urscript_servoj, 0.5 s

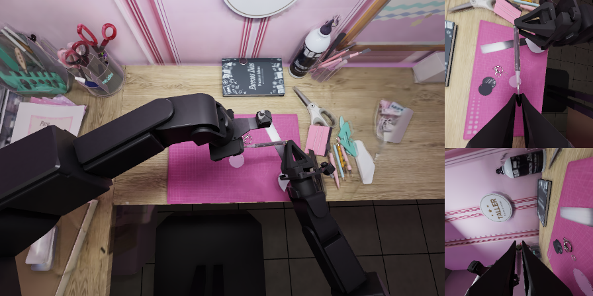R joints -2 36 22 -98 -133 7 -8, 470 -250 132, 97 23 2, -2 17 -99, 9. L joints 72 -8 -83 69 82 -23 -66, 460 -101 170, -11 -45 -89, -98 -12 18, 10. Camera 368 -53 613, 19 -2 -98, -1 -100 2
servoj([-0.0282, 0.6222, 0.3753, -1.7073, -2.3264, 0.1200, -0.1455]) # right
rq_move(231) # right
servoj([1.2550, -0.1473, -1.4431, 1.2122, 1.4342, -0.4075, -1.1598]) # left
rq_move(229) # left

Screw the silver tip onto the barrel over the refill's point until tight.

rq_move(255) # right
servoj([1.2552, -0.1312, -1.4512, 1.1941, 1.4304, -0.4064, -1.1574]) # left
rq_move(255) # left
